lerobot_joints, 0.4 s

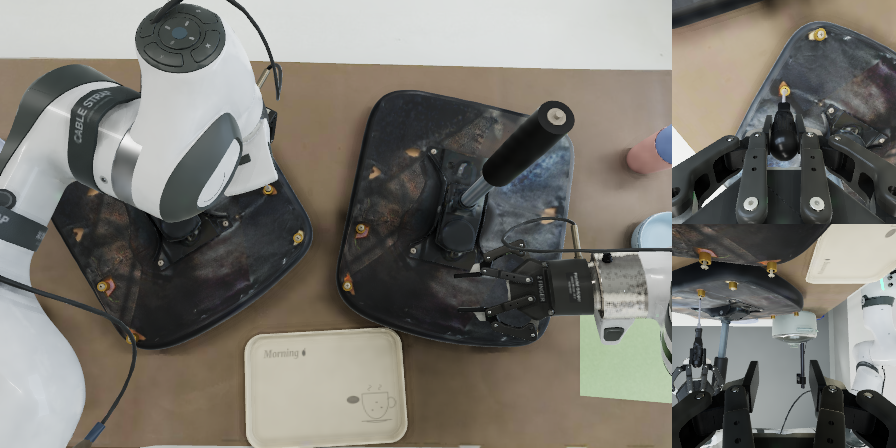R joints -7 -9 5 -134 68 100 56, 449 -181 238, -7 91 -42, -100 -7 1, 45. L joints -22 28 -7 -70 2 98 91, 642 133 219, -1 -1 -100, -90 44 1, 26. Camera 450 15 874, 15 -1 -99, 1 -100 1
{"right_j1.pos": -6.5, "right_j2.pos": -8.9, "right_j3.pos": 4.8, "right_j4.pos": -134.2, "right_j5.pos": 67.5, "right_j6.pos": 99.7, "right_j7.pos": 56.1, "right_grip.pos": 52, "left_j1.pos": -22.2, "left_j2.pos": 27.9, "left_j3.pos": -6.9, "left_j4.pos": -70.2, "left_j5.pos": 2.5, "left_j6.pos": 97.5, "left_j7.pos": 90.7, "left_grip.pos": 30}

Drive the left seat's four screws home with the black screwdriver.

{"right_j1.pos": -6.5, "right_j2.pos": -8.9, "right_j3.pos": 4.8, "right_j4.pos": -134.2, "right_j5.pos": 67.5, "right_j6.pos": 99.7, "right_j7.pos": 56.1, "right_grip.pos": 52, "left_j1.pos": -22.3, "left_j2.pos": 26.7, "left_j3.pos": -6.8, "left_j4.pos": -72.2, "left_j5.pos": 2.9, "left_j6.pos": 98.5, "left_j7.pos": 90.7, "left_grip.pos": 0}
